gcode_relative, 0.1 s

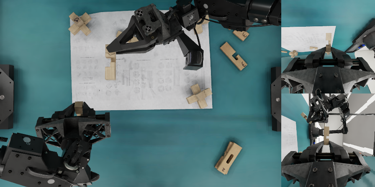R 96 60 232, -50 87 0, 1 1 100, 18. L -27 156 130, 48 12 -87, -7 99 10, 19. Camera -4 6 698, 2 0 -100, 1 -100 0

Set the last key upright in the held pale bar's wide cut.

T1 G91 G1 X0.0 Y0.0 Z0.0 A0.0 B0.0 C0.0 S0.0
T2 G91 G1 X15.5 Y-6.7 Z23.2 A0.7 B-7.3 C-2.1 S0.0
